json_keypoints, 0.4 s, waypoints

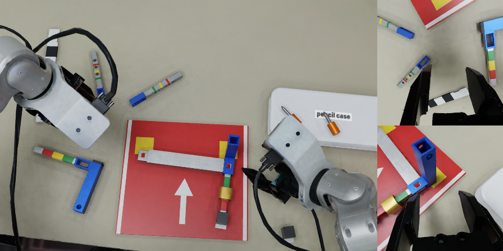R 303 -90 49, 35 68 -64, 88 -47 -1, 46. L 304 187 83, 9 -25 -96, -89 41 -19, 42. Camera 99 -29 689, 34 8 -94, 23 -97 0
{"right": {"points": [260.8, -171.7, 126.0, 273.8, -74.4, 49.5, 332.0, -105.2, 48.7]}, "left": {"points": [292.9, 216.8, 198.3, 276.0, 199.5, 76.7, 331.4, 174.3, 88.4]}}

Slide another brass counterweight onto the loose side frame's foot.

{"right": {"points": [209.9, -169.7, 128.2, 268.2, -94.2, 48.4, 302.8, -150.1, 47.9]}, "left": {"points": [268.9, 198.3, 185.7, 276.9, 204.5, 62.1, 311.4, 155.1, 77.5]}}
